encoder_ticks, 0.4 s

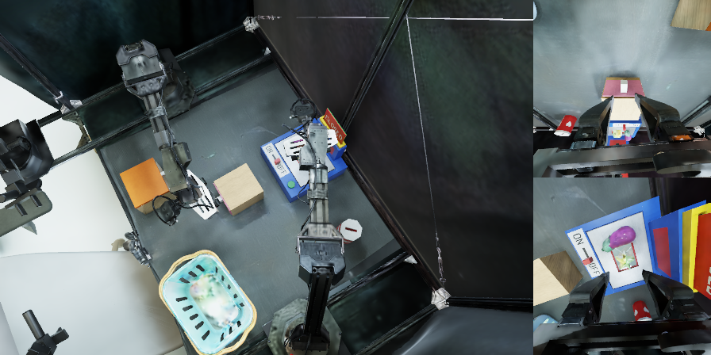R joints -33 32 -27 1 75 -15, 285 -11 142, 8 15 -99, 96 -29 3, 60. L joints -11 23 -8 11 75 70, -38 12 120, 19 -2 -98, -9 100 -4, 40. Camera -33 -301 1193, 15 26 -95, 86 -50 0
1676,2410,1742,2060,2898,1877,60,1927,2309,1956,2171,2904,2847,40

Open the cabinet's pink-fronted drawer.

1676,2411,1742,2060,2898,1877,60,1923,2326,1955,2190,2913,2877,40
